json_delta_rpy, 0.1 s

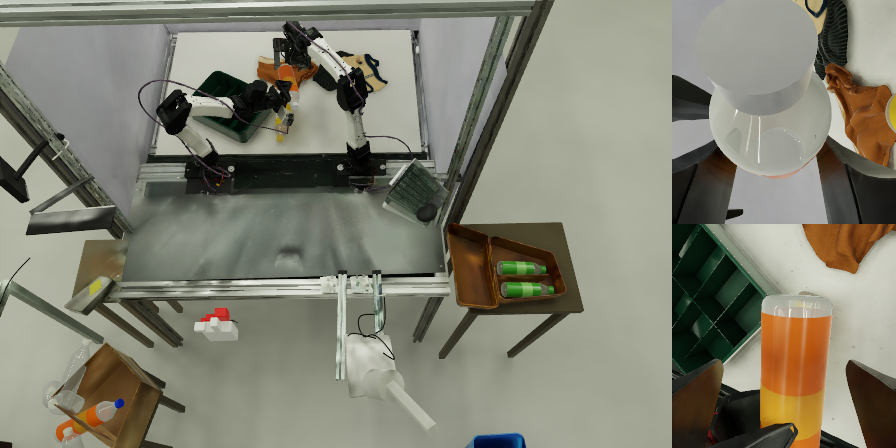R 318 -22 245, 45 41 -79, 25 -91 -33, 91. L 245 -23 199, 53 -77 -34, -10 35 -93, 58. Camera -1146 -220 1722, 46 1 -89, -1 -100 -2

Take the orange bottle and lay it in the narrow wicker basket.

{"right": {"position": {"x": 1.8, "y": 0.0, "z": -7.4}, "rotation": {"roll": 0.0, "pitch": -0.1, "yaw": -0.2}, "grip": 1.00}, "left": {"grip": 0.51}}
